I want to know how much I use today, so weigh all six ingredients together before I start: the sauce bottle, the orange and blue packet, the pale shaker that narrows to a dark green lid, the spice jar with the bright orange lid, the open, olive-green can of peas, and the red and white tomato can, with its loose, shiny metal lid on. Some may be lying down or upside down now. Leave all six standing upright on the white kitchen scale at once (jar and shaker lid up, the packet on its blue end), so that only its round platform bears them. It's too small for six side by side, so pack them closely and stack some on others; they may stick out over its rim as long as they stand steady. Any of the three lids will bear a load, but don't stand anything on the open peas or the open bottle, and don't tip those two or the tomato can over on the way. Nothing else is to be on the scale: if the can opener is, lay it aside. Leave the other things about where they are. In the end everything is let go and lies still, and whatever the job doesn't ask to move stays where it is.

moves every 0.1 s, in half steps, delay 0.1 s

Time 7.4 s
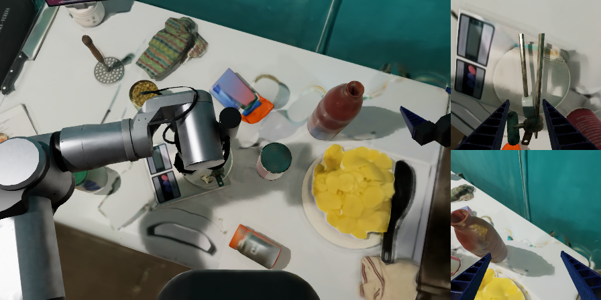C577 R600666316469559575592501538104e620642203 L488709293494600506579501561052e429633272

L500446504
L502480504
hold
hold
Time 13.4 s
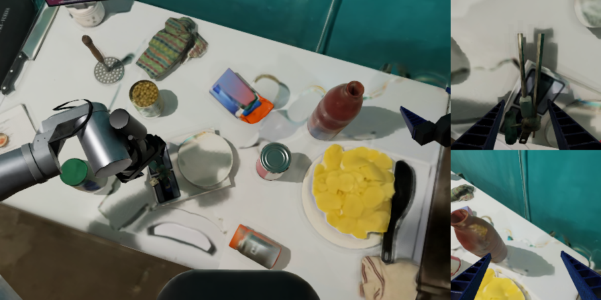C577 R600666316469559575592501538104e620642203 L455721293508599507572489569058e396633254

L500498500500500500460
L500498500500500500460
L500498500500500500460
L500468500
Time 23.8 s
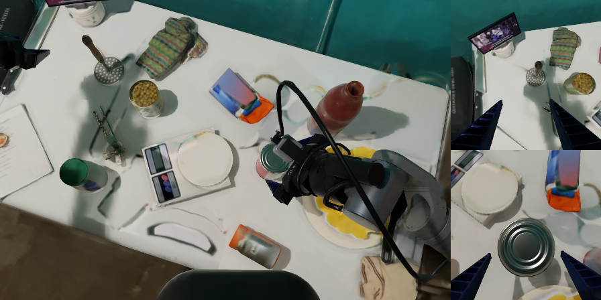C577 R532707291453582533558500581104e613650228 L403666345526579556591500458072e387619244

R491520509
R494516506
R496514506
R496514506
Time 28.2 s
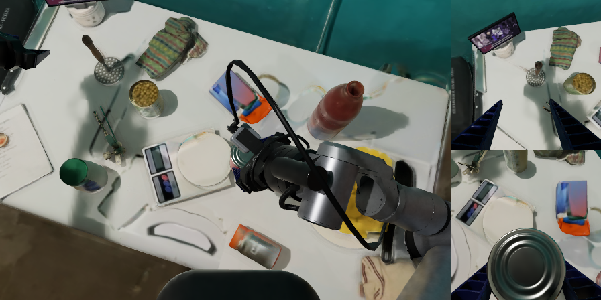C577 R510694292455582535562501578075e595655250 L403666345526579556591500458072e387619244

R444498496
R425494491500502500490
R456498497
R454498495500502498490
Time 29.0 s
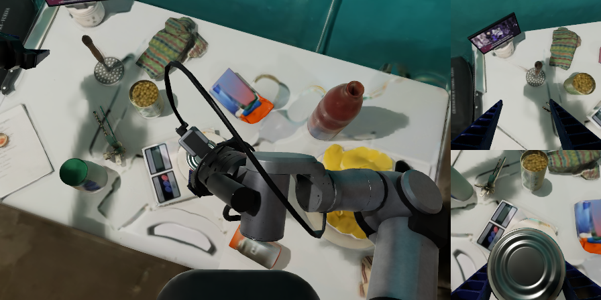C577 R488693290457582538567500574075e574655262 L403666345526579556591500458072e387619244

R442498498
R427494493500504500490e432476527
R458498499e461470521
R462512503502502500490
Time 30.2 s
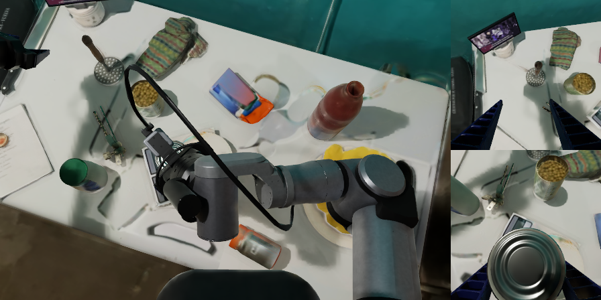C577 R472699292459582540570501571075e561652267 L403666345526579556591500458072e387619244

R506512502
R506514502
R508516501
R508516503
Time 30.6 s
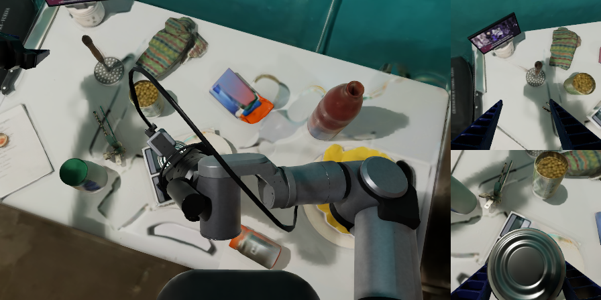C577 R473701292459582540570501571075e562653266 L403666345526579556591500458072e387619244

R506512502
R506508502
R504504502
R502504502
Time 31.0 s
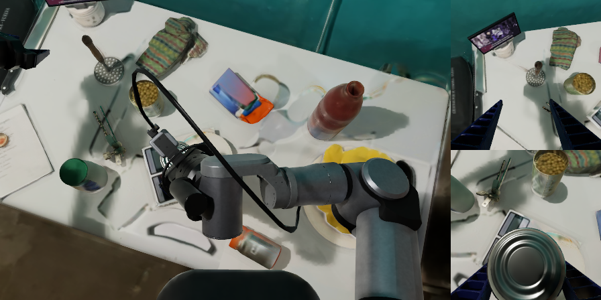C577 R474703292459582540570501571075e563654266 L403666345526579556591500458072e387619244

R502504502
R502504500
R502504500
R502504500
R502502500
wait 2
R502502500500502498516
R502502500500502498516
R500500500500500500514
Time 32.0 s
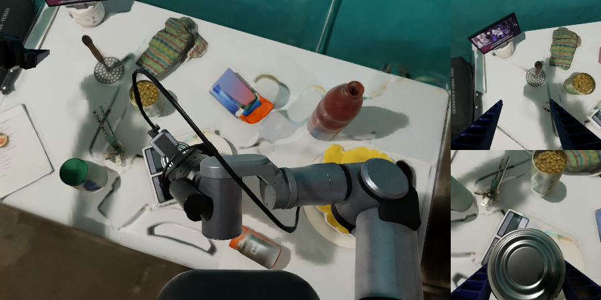C577 R473703292459582540571500571087e563654266 L403666345526579556591500458072e387619244

hold
R502504500
R504504502
R504504500
R504504500
R504504500
R504504500
R504504500
R504504500
R504502502
hold
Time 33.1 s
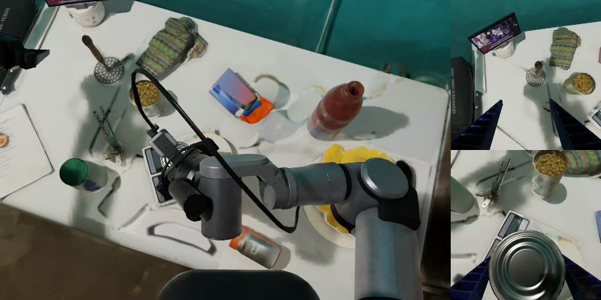C577 R473702292459582540571501571089e563654266 L403666345526579556591500458072e387619244

hold
hold
R515472485
R530442468
R533440458498496494500
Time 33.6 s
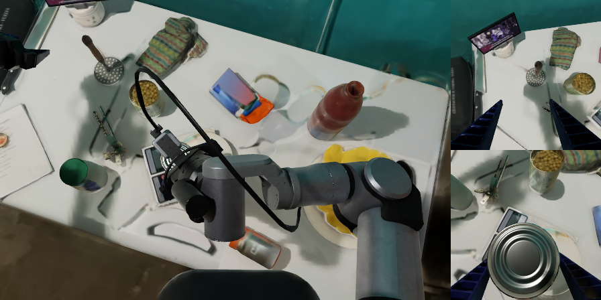C577 R476700290460583540571501570089e564653266 L403666345526579556591500458072e387619244

R539458453493494488500
R537466457491494489500
R537486455487492483500e505442518
R538506449484490475500e497436520
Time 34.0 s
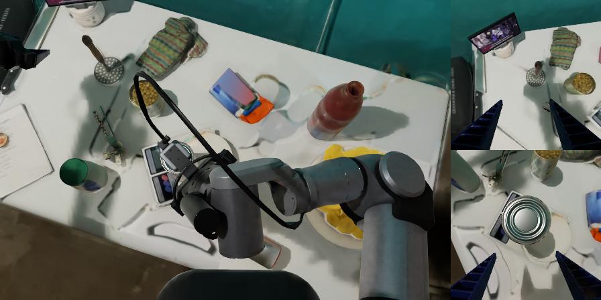C577 R485692280466588532568500573089e566647268 L403666345526579556591500458072e387619244

R526508472491492483500
R528510470489492483500
R541516453482492475500e491460509
R524510466489494483500e493452511
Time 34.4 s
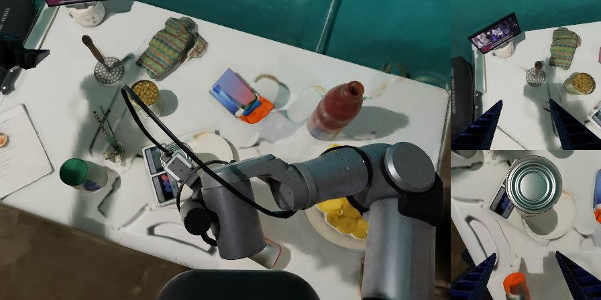C577 R492694271479596520563498577089e565639271 L403666345526579556591500458072e387619244

R528510474489494483500
R541516455482490475500
R526510468489494483500e486468505
R524510466489494483500e484460507
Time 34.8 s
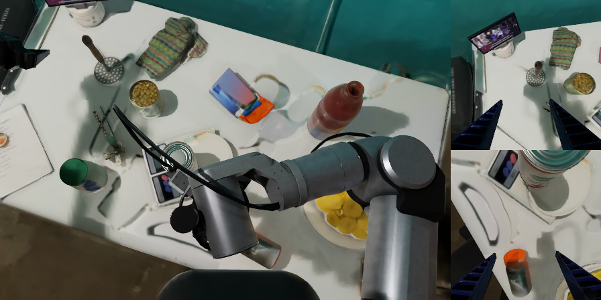C577 R499697262493599508558498581089e562632272 L403666345526579556591500458072e387619244

R539514461484492477500
R528512468487492483500
R522508472489494485500e482472503
R524510468489494483500e480464503
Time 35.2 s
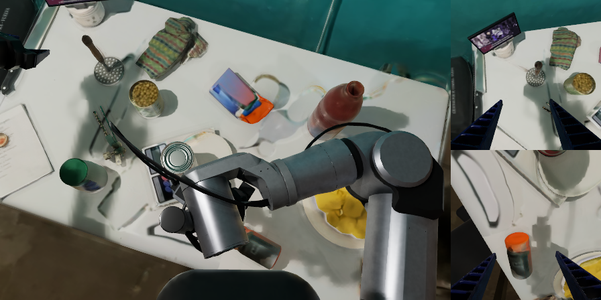C577 R505699256505600498555499584089e559629273 L403666345526579556591500458072e387619244

R524510476491494485500
R519508479491494489500
R515506483493496490500e486478501
R511506485495498492500e486470501
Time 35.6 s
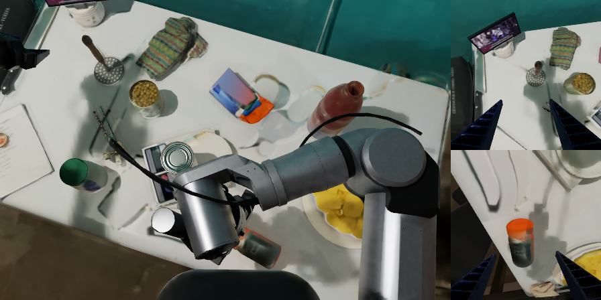C577 R509701250515599492551500586089e556625273 L403666345526579556591500458072e387619244

R511504491498498494500
R509502489496498494500
R507502489496498494500
R507504489498498494500e486482499
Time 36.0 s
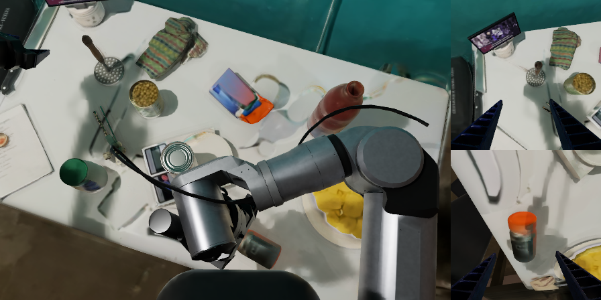C577 R512702248519597489550500586089e554622274 L403666345526579556591500458072e387619244

R509504489498496494500e486478499
R506502496
hold
hold
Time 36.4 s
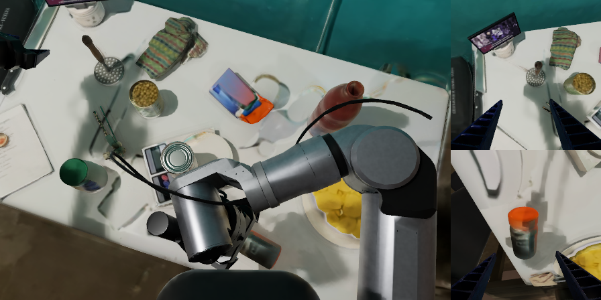C577 R513702247523597488549500587089e553620273 L403666345526579556591500458072e387619244

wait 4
R506530496
R511558491
R513542487
R511536489
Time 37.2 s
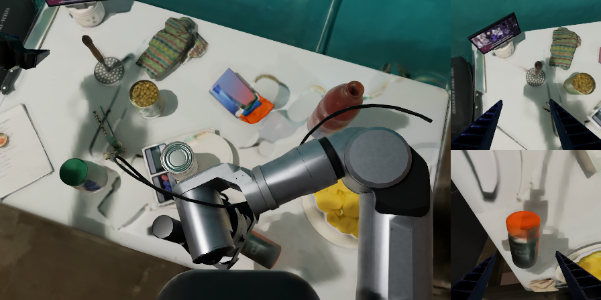C577 R514709246523597488549499587089e553623274 L403666345526579556591500458072e387619244

R509542491
R513544489
R509532491
R508526493
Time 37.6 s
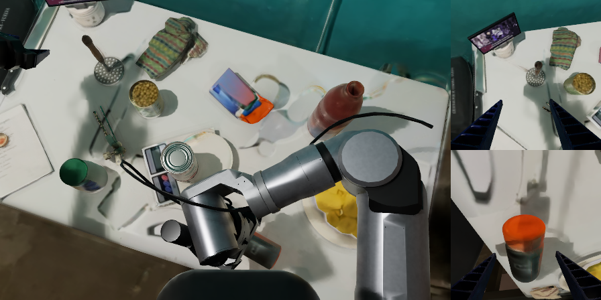C577 R516717245522597488549499587089e553627273 L403666345526579556591500458072e387619244

R506522496
R506520496
R504516498
R504514498
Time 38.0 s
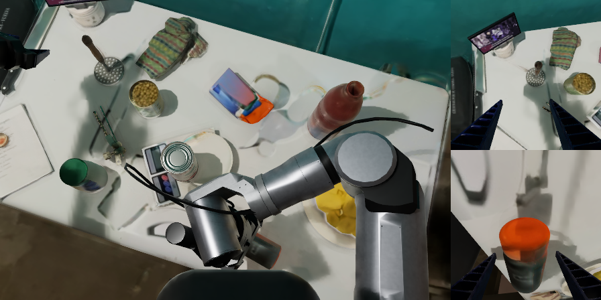C577 R517721244523597488548500588089e554630273 L403666345526579556591500458072e387619244

R504514498
R504514496
R502512498
R502508498
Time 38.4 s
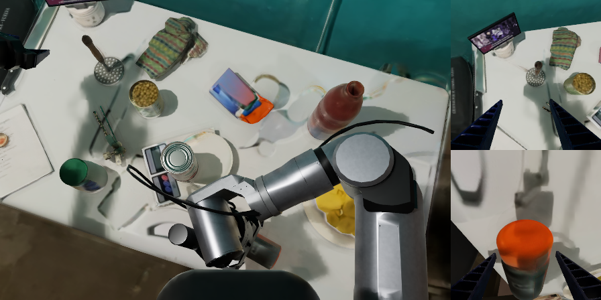C577 R518723243523597488548500588089e554631273 L403666345526579556591500458072e387619244

hold
hold
hold
hold
R500500500498502500460
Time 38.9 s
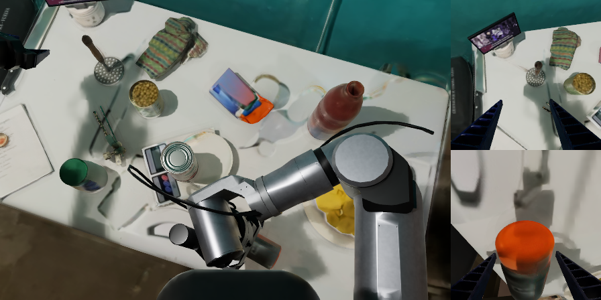C577 R518724243523597488548500587089e554632273 L403666345526579556591500458072e387619244

R500500500498502500460
R500500502500500500460
R500500502500500500460
R500498500500500500460
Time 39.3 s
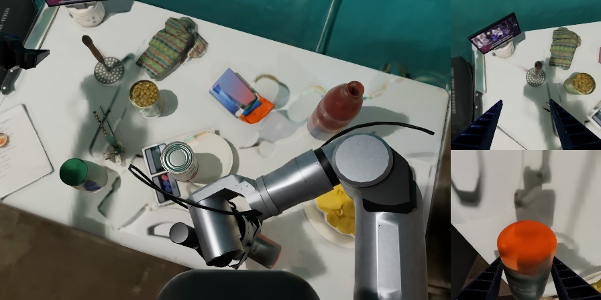C577 R518724243523597487549500587062e554632273 L403666345526579556591500458072e387619244

R500498502500500500460
R500468502
R500438502
R496420504
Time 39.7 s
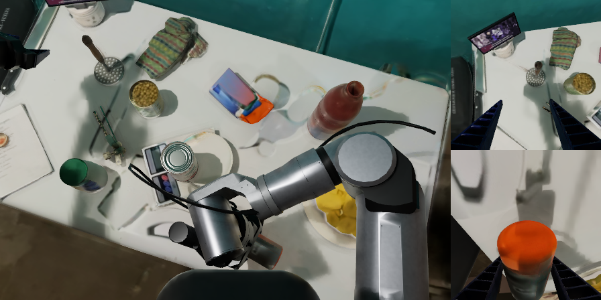C577 R518718243523596486549501587062e555629273 L403666345526579556591500458072e387619244

R496418502
R498450504
R498484504
hold
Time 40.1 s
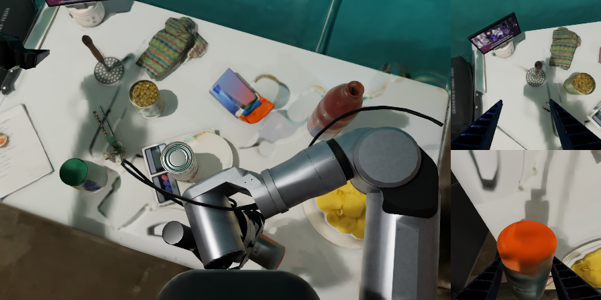C577 R517708243522597487549501587062e556622273 L403666345526579556591500458072e387619244

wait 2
R496496506503492508490
R493494513503486516490
R489490517504480522490
R485490517504476526490
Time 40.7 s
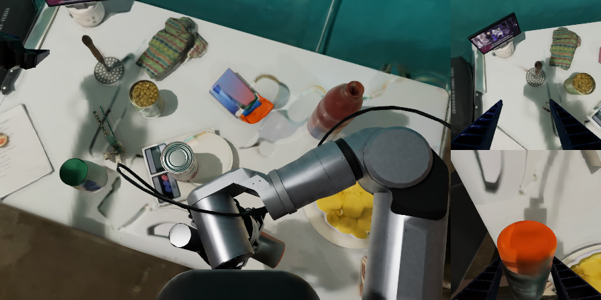C577 R517707245516598490542502591062e560621273 L403666345526579556591500458072e387619244

R485490517504474528490
R485490519504474526490
R485490519504476526490
R485490519502476528490
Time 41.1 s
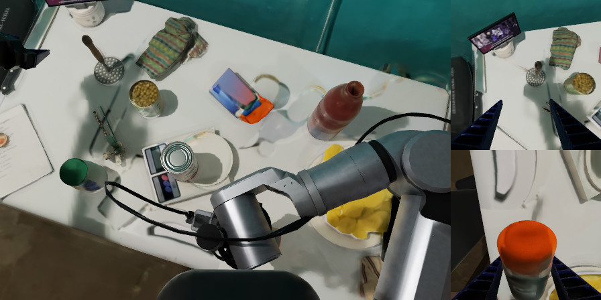C577 R513705250496600495521506598062e572620271 L403666345526579556591500458072e387619244

R487490517502474528490
R485490519504476528490
R485490519504476528490
R485488519504476528490
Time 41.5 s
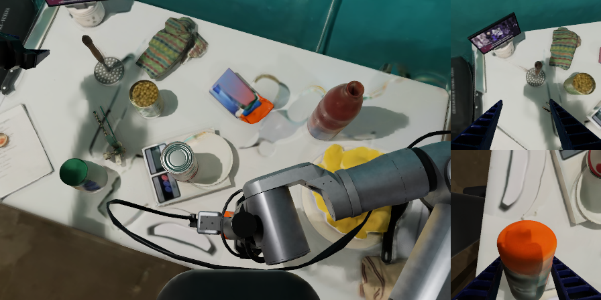C577 R510703254477597494499506600062e585621265 L403666345526579556591500458072e387619244

R483488521504478530490e563520461
R484488523504482532490e563522457
R482488525507492536490
R482486527507498536490
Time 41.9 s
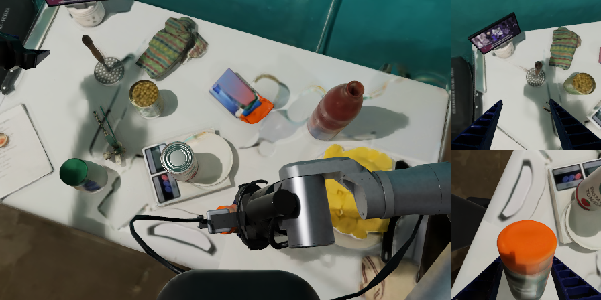C577 R506701258458591493485500599062e596623258 L403666345526579556591500458072e387619244

R484486525506506534490
R484486527506514534490
R486488523506520532490
R487490521506526528490
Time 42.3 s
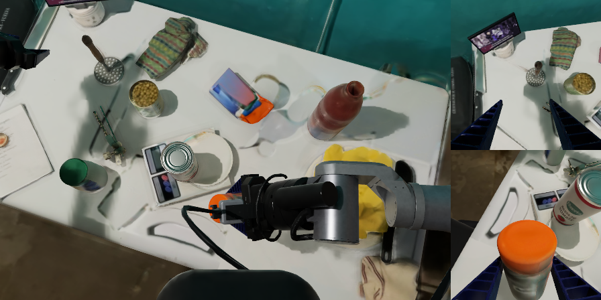C577 R503698264437577502492492599062e607625248 L403666345526579556591500458072e387619244

R487490515504526526490
R485490513502526526490
R487490515502528526490
R487490515504526526490
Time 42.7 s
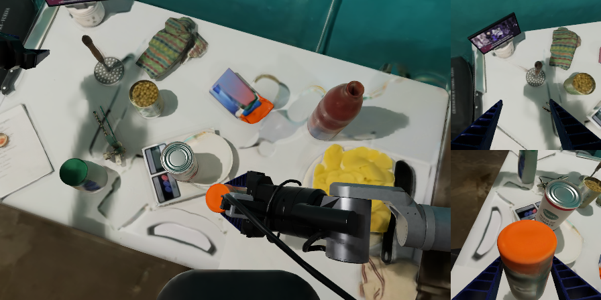C577 R499695269424562521517489598062e612632238 L403666345526579556591500458072e387619244

R487490515504526528490
R487488513502528528490e508582439
R487488513502528526490
R487488517502528528490
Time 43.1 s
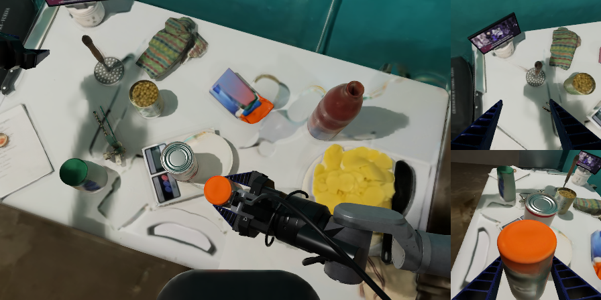C577 R497693274420546539539490592062e614646227 L403666345526579556591500458072e387619244

R487490517502528528490
R489492519502528526490
R484508527502526522490
R480524531501522518490
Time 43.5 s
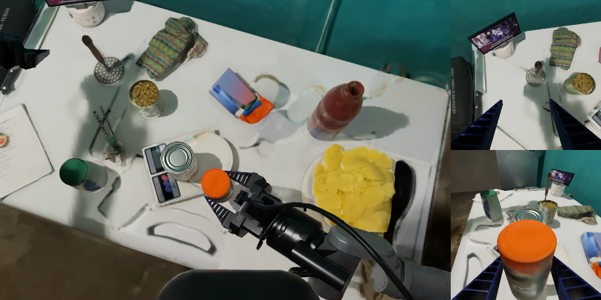C577 R494691277421531553555496584062e610662215 L403666345526579556591500458072e387619244

R487520519499512510490
R493522515
R489522515
R489524515
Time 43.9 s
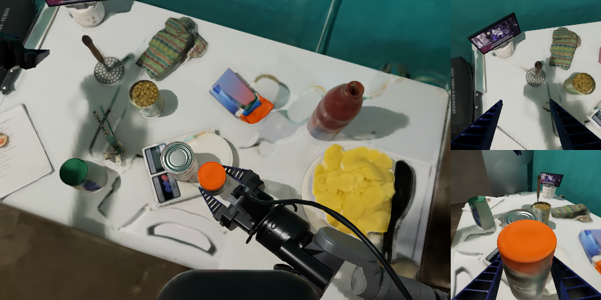C577 R491696282424527559561500579062e603672209 L403666345526579556591500458072e387619244

R489518513
R493516511
R494508506
R496508504
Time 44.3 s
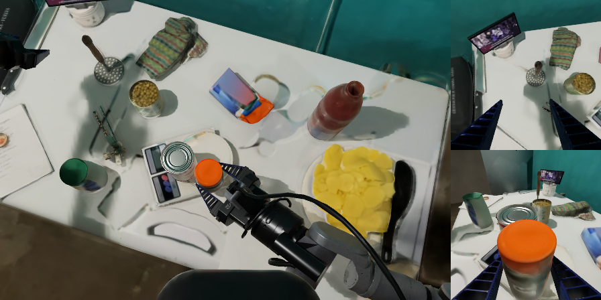C577 R490700284424527559561500579062e601674210 L403666345526579556591500458072e387619244

R496508504
R496512504
R494512504
R496510504
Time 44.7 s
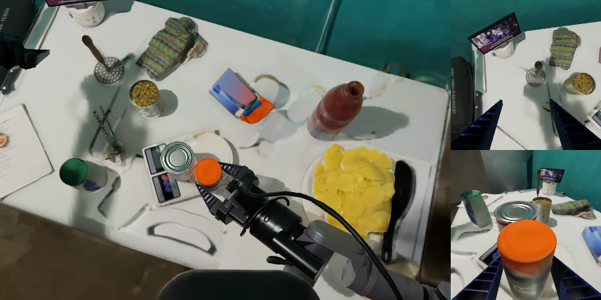C577 R489702284424527559561500579062e600675210 L403666345526579556591500458072e387619244

R498504502
hold
hold
hold
R498498500502500502516
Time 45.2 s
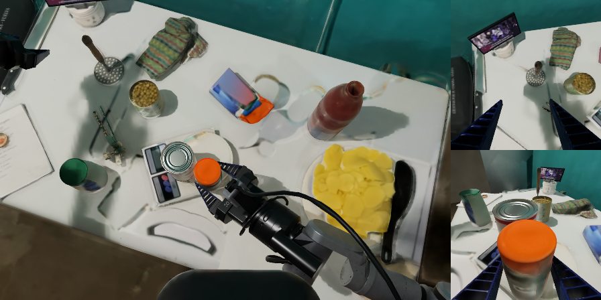C577 R489702285424527559561500579062e600675210 L403666345526579556591500458072e387619244

R498498500502500502516
R500502500500500500514
R502504502
R502504500
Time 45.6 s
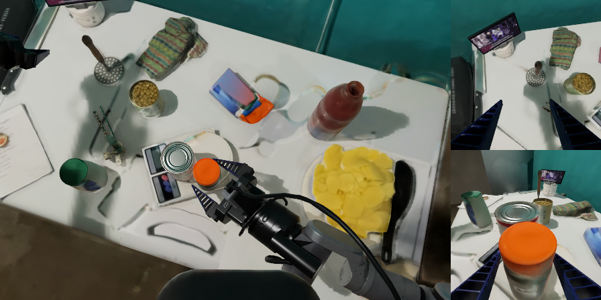C577 R488702285423525559561500579076e600675210 L403666345526579556591500458072e386619244

R504504500
R504504500
R502504500
R502504500
R502504500
R502502500
R502502500
R502502500
hold
R525490484 L504508476498502502521
R546478467 L508516449494504504521
R542478469 L509520451494504502511
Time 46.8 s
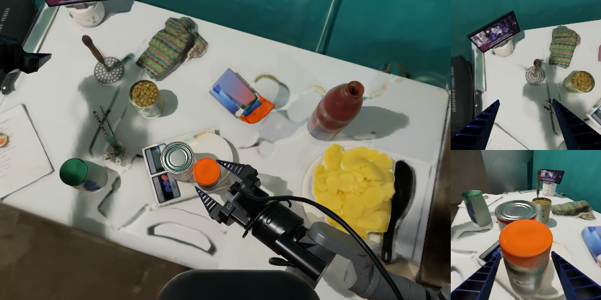C577 R493700282423526559561499579076e603671208 L404667340525580554590501457091e384617240

R541468485496500498500 L510522449494504502500
R550458498496502494500 L512524439492504505500
R554448504498502494500 L513524433490506505500
R532468502 L509516459494504502500
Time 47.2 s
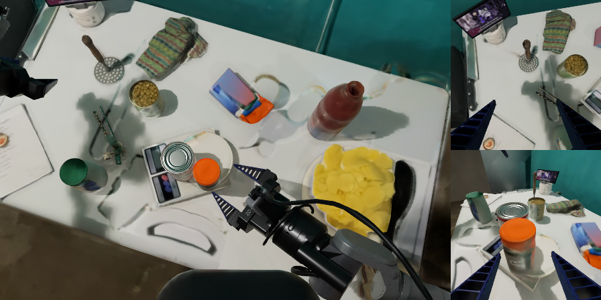C577 R503692280425529559562501579076e612661207 L406671329525583550589501454092e381614232

R525470518498500494500 L507518461494504502500
R530462532493502492500 L510522447494504502500
R533446544495502490500 L509526435492504505500
R522464529498500494500 L507520453494504504500
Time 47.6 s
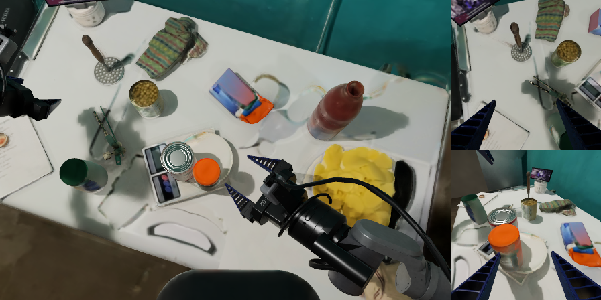C577 R508687284426535558562502578076e617650212 L407673321524585547588501452092e379611227

R522462531499502492500 L509520455494504502500
R528458534493502492500 L510522445492504503500
R535448546497502490500 L511526435490504505500
R524466532500502494500e503444516 L509518455494504502500
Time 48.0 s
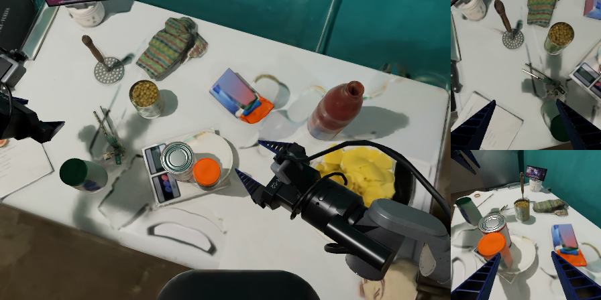C577 R513679291429540557563502578076e620634220 L408677311523588542587501450092e378606220

R527468536497502492500 L509520453494504502500
R533466542491502491500 L508522443492504505500
R542456555495504490500 L511526433490504505500
R529470536498504494500 L507518455494502502500
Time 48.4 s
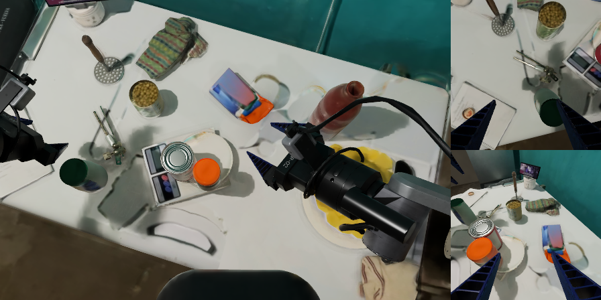C577 R519672298431547556564502577076e620620223 L410681300522590538585502448092e379601215

R531474538497504492500 L507518455494504502500
R537476545491502491500 L508520447492504503500
R548468561493504490500 L511526435490504503500
R533478542496504494500 L509518455494502502500
